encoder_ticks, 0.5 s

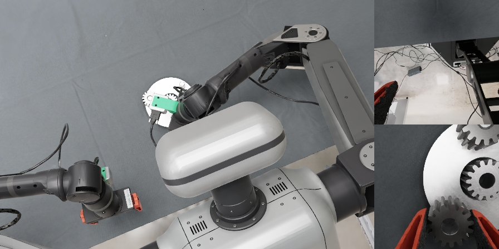R joints 11 163 -56 -42 -91 56, 305 1 46, 16 20 -97, 77 -64 0, 42. L joints -28 129 -19 -1 87 -102, 129 229 166, -29 -4 -96, -11 -99 7, 97. Camera 67 83 1316, 16 -7 -98, -40 -92 0
2171,3903,1406,1568,1018,2682,42,1726,3516,1834,2034,3039,891,97

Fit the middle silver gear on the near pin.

2147,3900,1393,1541,1028,2666,28,1726,3516,1834,2034,3039,891,97
